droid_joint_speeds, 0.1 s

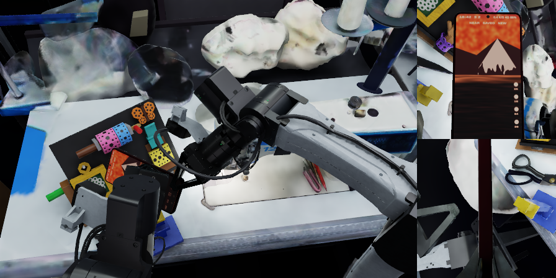R joints 42 95 94 -62 -42 10, 209 127 263, -19 73 -65, 60 -44 -67, 9. L joints -19 34 59 -63 -17 -81, 188 195 275, 80 3 -60, 56 -36 74, 98. Camera -95 109 820, 58 -7 -81, -13 -99 0

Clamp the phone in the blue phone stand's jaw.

[-0.02, -0.03, -0.16, 0.02, 0.06, -0.32, 1.00, -0.01, 0.00, 0.00, 0.00, 0.00, 0.00, 0.00]
